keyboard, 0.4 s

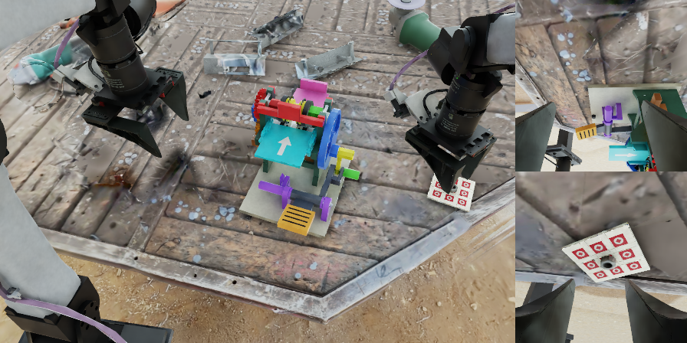R 300 521 382, -1 100 -4, 82 3 56, 49. L -183 415 424, 0 100 0, 38 -1 92, 85. Camera 558, -6 78 62, 100 8 0

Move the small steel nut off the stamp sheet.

L> x1
